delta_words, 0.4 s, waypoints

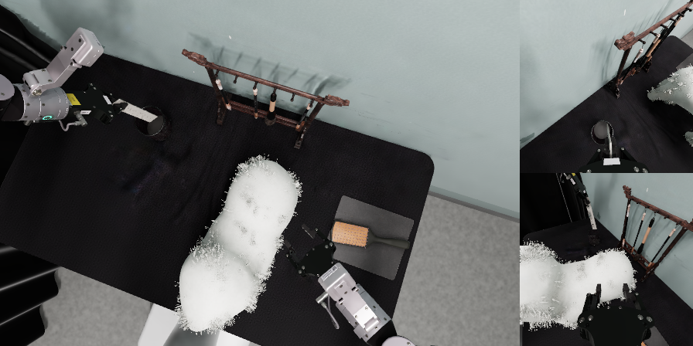R 79 647 -91, -57 50 66, 75 0 66, 41. L -307 677 198, 42 87 25, 56 -3 -83, 4. Camera 972, 0 100 7, 100 0 0

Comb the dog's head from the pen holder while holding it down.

R right 0 tipaway 0 close 1 L left 3 down 7 away 9 ccw 1 tipleft 3 close 4
